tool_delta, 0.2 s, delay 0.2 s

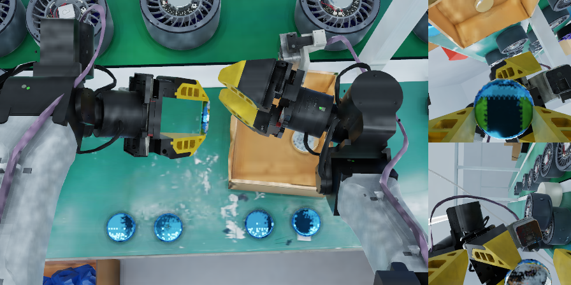R 18 582 256, -95 0 31, 2 100 8, 71. L -22 596 219, 88 47 13, 9 -42 91, 44. Camera 816, 0 96 30, 100 0 0

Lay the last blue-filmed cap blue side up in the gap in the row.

R559515514458531492501 L530424555539537533488
